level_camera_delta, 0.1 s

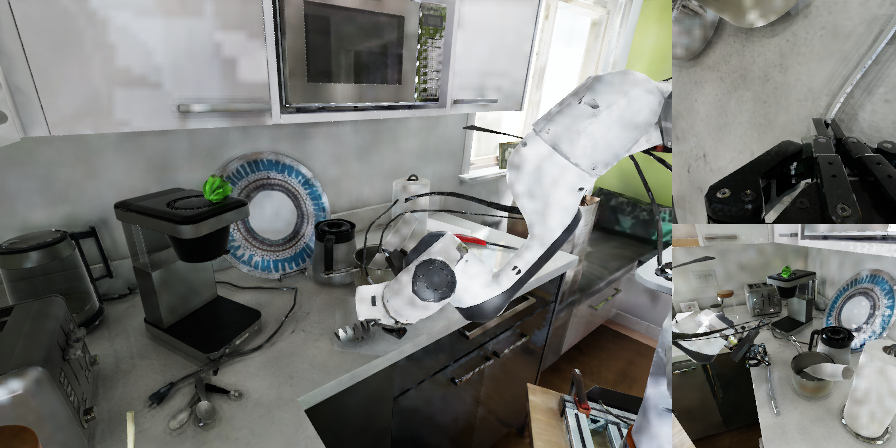R 85 510 672, -20 72 67, 69 58 -42, 7. Camera 540, -1 35 94, 100 2 0

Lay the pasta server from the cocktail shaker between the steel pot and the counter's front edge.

R502499499500500501494
